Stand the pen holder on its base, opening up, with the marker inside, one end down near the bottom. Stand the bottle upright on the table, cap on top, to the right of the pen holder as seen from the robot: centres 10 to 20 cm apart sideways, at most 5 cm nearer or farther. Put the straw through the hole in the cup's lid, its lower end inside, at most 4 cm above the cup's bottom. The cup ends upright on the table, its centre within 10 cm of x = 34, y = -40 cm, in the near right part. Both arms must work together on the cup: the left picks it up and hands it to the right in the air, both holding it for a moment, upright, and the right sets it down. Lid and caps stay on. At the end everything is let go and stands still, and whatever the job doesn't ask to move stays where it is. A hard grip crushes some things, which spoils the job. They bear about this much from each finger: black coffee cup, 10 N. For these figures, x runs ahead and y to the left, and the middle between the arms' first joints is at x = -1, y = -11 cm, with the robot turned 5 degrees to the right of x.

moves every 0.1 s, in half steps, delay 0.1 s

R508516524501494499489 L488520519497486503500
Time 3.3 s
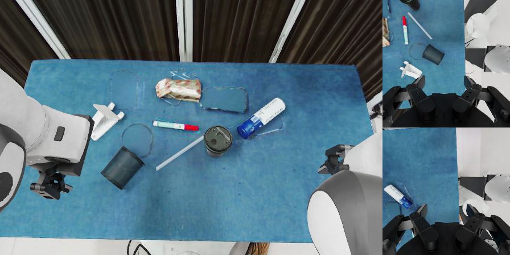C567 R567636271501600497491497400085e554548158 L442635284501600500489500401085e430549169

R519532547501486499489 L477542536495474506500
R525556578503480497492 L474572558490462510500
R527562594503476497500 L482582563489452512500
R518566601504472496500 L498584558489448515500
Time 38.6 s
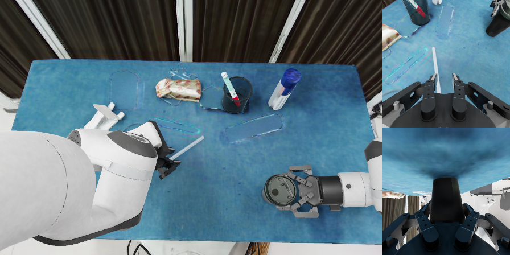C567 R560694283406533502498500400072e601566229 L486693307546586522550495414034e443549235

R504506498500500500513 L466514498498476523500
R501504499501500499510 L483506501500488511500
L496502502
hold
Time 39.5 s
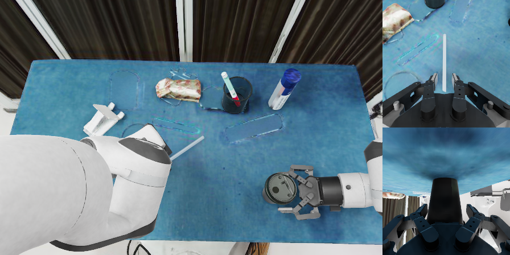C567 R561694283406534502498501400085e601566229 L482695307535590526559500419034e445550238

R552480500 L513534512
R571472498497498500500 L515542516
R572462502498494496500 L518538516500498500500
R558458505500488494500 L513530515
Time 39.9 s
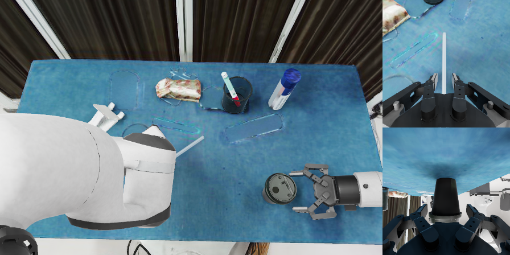C567 R574690283406535501499501400085e600564227 L485702309536590526559499419034e446554245

R526446513504476487500 L509518508
R509438519505468483500 L506516505
R495430526505462480500 L503508503499500501466
R494428524504460481500 L501502501499500501466
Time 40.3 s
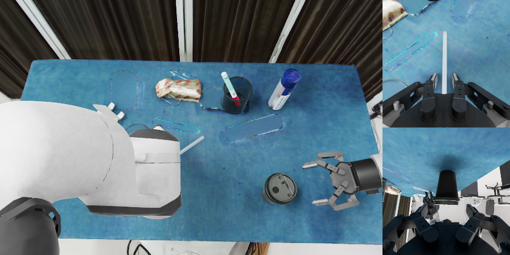C567 R576677287413546484520504402085e595560226 L486705311535590526559500420030e447557249

R498430523502458486500 L500502500500500500470
R499430521500458489500 L497498497500500500480
R499428524498456493500 L500500497500500500490
R498430526497456494500 L500500497499500501490
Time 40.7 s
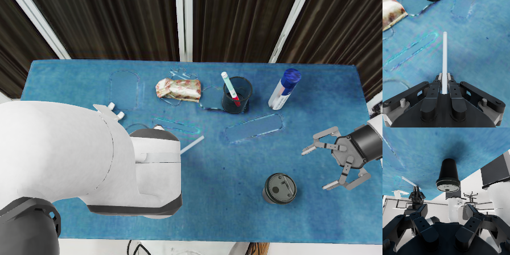C567 R575662291426554459550503414085e588558229 L486705311536590526560500420010e447557249

R501434525494458497500 L500484497499500501490
R501440523494462500500 L500470497
R502452518493470502500 L499454499
R503460517493476502500 L498450496
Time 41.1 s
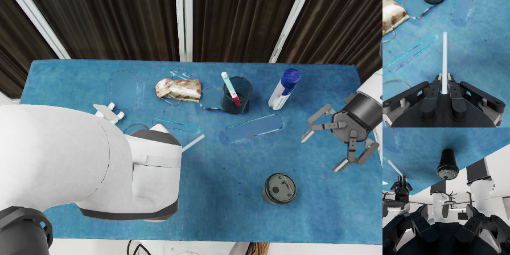C567 R574649296441553439572501431085e587561234 L486700311535590526560500420010e446554245

R506482508496488502500 L498454496
R506494503 L500460494
R506502497 L498480496
L498494496
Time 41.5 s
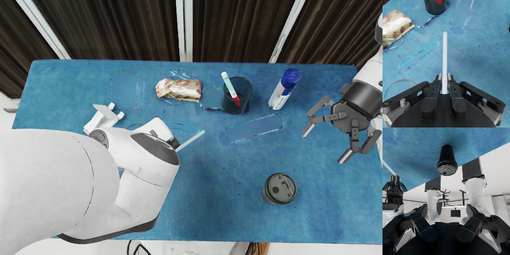C567 R574647297444551435576500435085e588563237 L486693311535590526560500420010e445550238

hold
hold
hold
hold
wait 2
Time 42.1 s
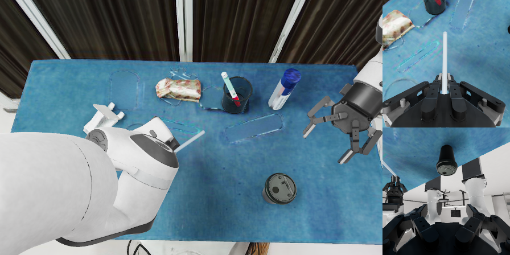C567 R574647297444551435576500434085e588563237 L486693310535590525559500420010e445549236

hold
L507474498496496496490
L514448494491492492490
L524418486484486488490
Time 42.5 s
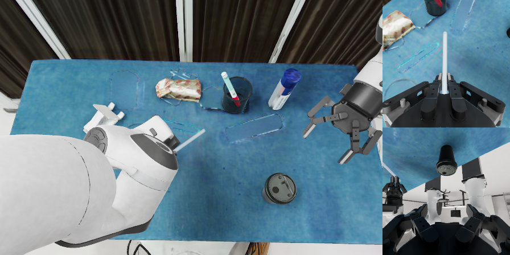C567 R574647297444551435576500434085e588563237 L488688311537590524562495422010e444548231

L528410479480480487490
L542416479471472481490
L550422476465468479490
L557440474458464477490
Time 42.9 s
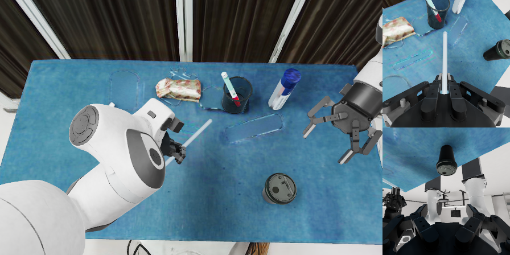C567 R574647297444551435576500435085e588563237 L497670306545588515574472439010e443543214

L561446475455460478490
L566454474453462478490
L567454472450460478490
L570452472448462479490
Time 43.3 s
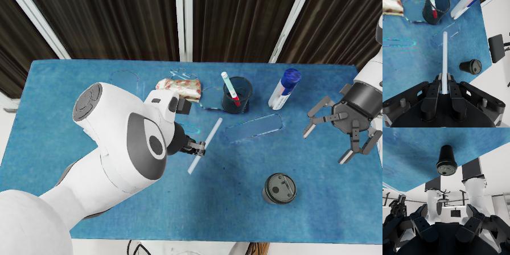C567 R574647297444551435576500435085e588563237 L510660300557582499580444479010e443542209

L568452474448462482490
L570454472446464485490
L571454473446466485490
L571454473442468486490
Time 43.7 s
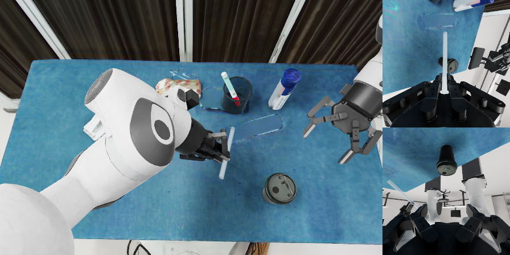C567 R574647297444551435576500435085e588563237 L524650294568572485573436525010e443542210

L570454475440468488490
L570454475440472491490
L570454475442472492490
L570466475440476494490
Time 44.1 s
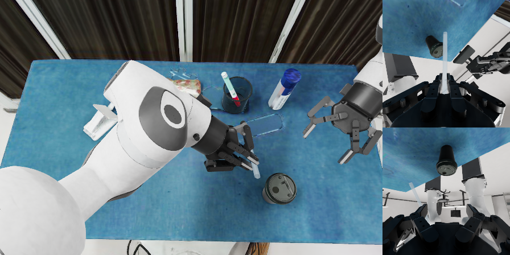C567 R574647297444551435576500435085e588563237 L538641288577557472558454567010e444543214

L566480476442478495490
L559510481446482496490
L553528484453484497490
L542544487466490498490
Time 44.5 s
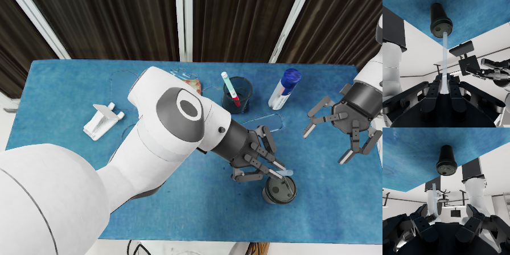C567 R574647297444551435576500435085e588563237 L549642283582543463547485587010e446545223

L534546493474492498490
L517526502487494499490
L506506503
L503492503
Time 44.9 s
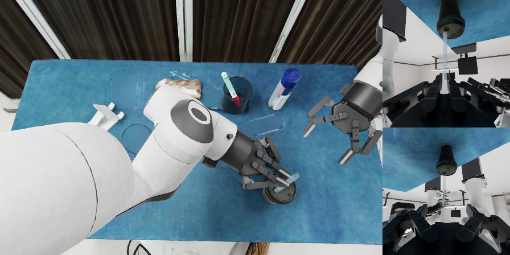C567 R574647297444551435576500435085e588563237 L553648282584538461544495590010e447548231

L503496500
hold
hold
hold
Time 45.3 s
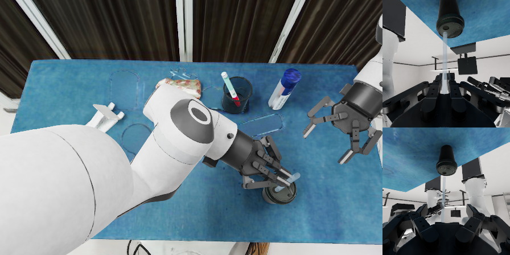C567 R574647297444551435576500435085e588563237 L553648282584538462544495590010e447548231

hold
hold
hold
hold
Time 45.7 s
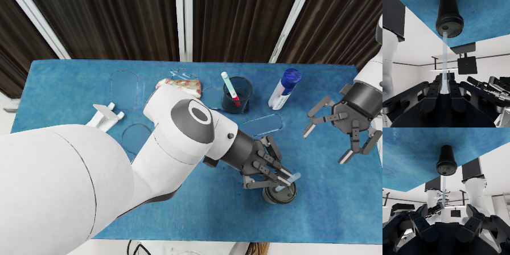C567 R574647297444551435576500435085e588563237 L554648282584538462543494590010e447548231

L499506501
L499512501
L500514503
L501512501
L501510501
L500512500
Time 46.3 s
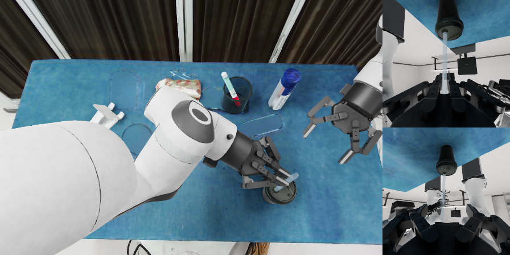C567 R574647297444551435576500435085e588563237 L554651282584538462543494590010e447549233

L500512500
L501512501
L501510501
L501506501
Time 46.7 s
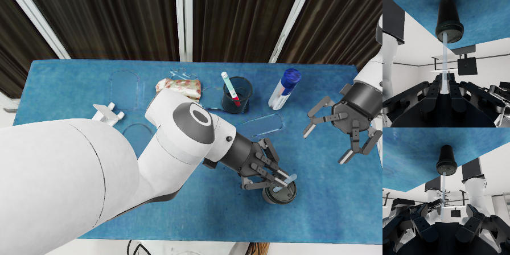C567 R574647297444551435576500435085e588563237 L554653282584538462543494590010e448549235

hold
hold
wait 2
L501512499
L501524499
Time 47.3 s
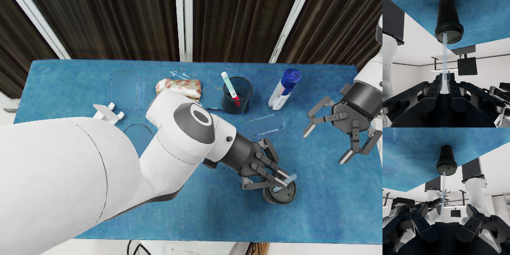C567 R574647297444551435576500435085e588563237 L554654282584538462543494590010e448550237

L503548500
L504562501
L507566504
L507564504
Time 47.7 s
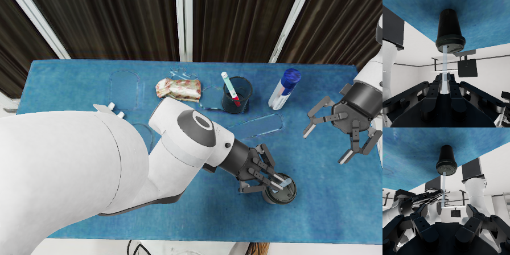C567 R574647297444551435576500435085e588563237 L554666282584538462543495590010e450554243

L504548504
L504538501
L504516501500502500524
L503504503500502500524
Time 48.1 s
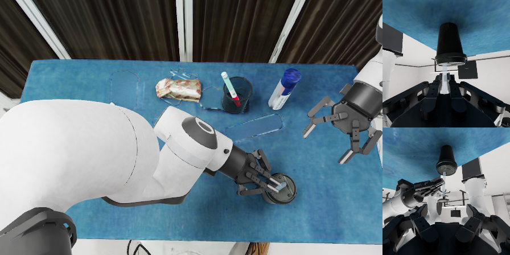C567 R574647297444551435576500435085e588563237 L555674282584538462544495590011e451558249

L500498503500500500523
L497498500499500501514
hold
hold
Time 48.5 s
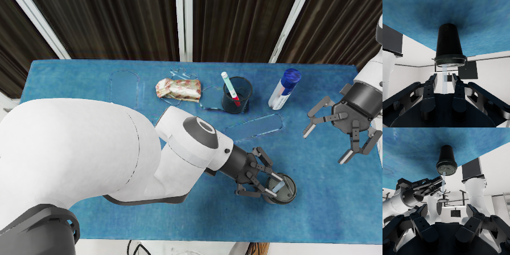C567 R574647297444551435576500435085e588563237 L555674283584538462544495590034e451559250

hold
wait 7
L489494506
L479488511
L462470517
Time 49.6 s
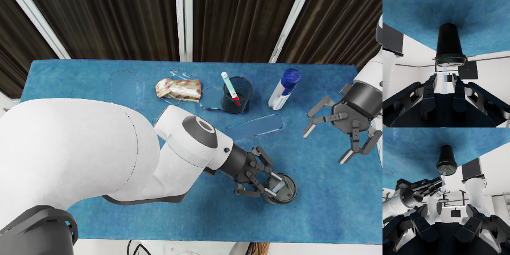C567 R574647297444551435576500435085e588563237 L553672284584539461544495590034e450557248

L453456519
L454446517500500500540
L459444514500500500540
L472454509500500500540
